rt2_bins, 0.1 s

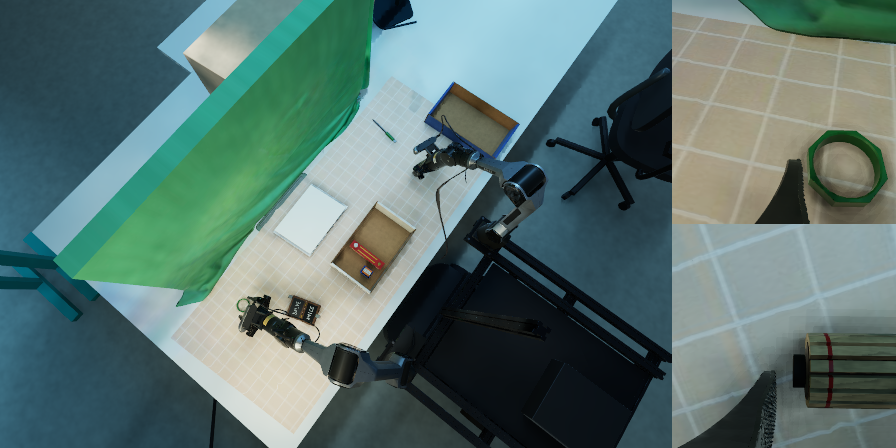R 346 -368 31, 22 -7 -97, -28 -96 0, 96. L 526 483 43, 79 22 -57, 27 -96 0, 65. Camera 319 238 1218, 13 -16 -98, -78 -63 0

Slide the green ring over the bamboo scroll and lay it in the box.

0 128 127 130 127 129 138 8 128 128 128 128 128 128 86
